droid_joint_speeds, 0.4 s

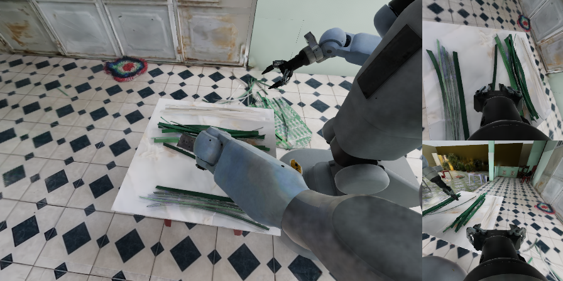R joints -112 76 72 135 19 -31 -38, 302 -335 142, 79 21 -57, 27 -96 1, 103. L joints -31 -51 86 -89 -138 33 -21, 528 60 60, 17 -42 -89, -26 -89 37, 25. Camera 448 457 722, 7 -59 -80, -99 -13 0

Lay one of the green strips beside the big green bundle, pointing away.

[0.00, 0.00, 0.00, 0.00, 0.00, 0.00, 0.00, 0.00, 0.20, 0.59, 0.04, -0.26, 0.09, 0.02, 0.57, 0.77]
